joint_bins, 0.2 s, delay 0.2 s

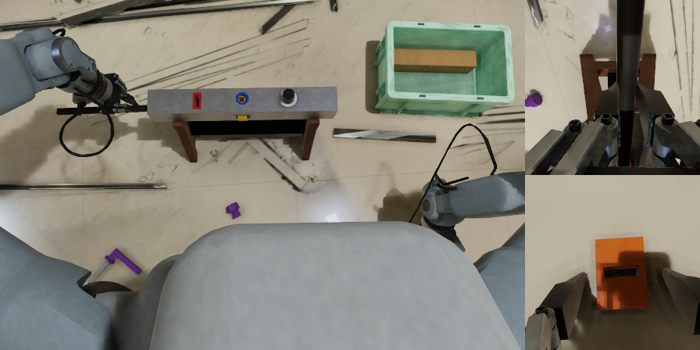R joints -4 39 -116 83 -59 31 -17, 29 -415 11, -50 -8 -86, -18 98 1, 67. L joints -43 -35 122 -88 139 -3 -38, 427 329 236, 1 -26 -97, 100 1 1, 14. Camera 101 26 1196, 16 0 -99, -2 -100 0

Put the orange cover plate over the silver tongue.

133 133 117 128 133 123 132 67 128 127 128 128 128 128 128 0
